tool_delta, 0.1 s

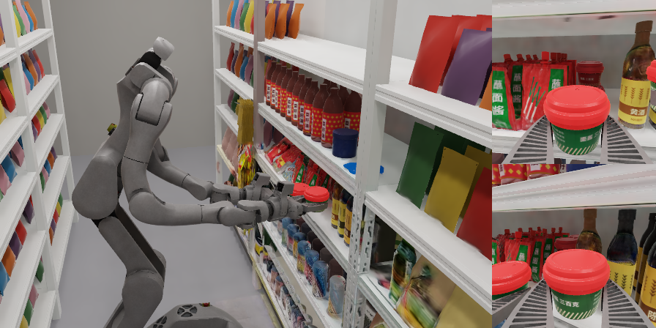R 262 738 1612, 78 16 61, 62 -1 -78, 83. L 214 784 1755, 94 17 31, 31 0 -95, 82. Base. Camera 864, 0 34 94, 100 0 0

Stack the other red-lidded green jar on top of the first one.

R500499500500500500477 L493509502500500500478 B500500500
